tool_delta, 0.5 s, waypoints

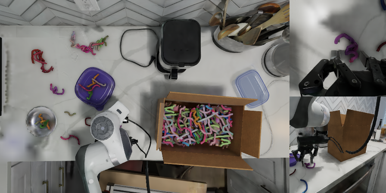R -119 950 -74, -1 100 0, -100 -1 -4, 49. Camera 967, 3 100 3, 100 -3 0

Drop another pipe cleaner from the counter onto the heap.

R506502502500500503501
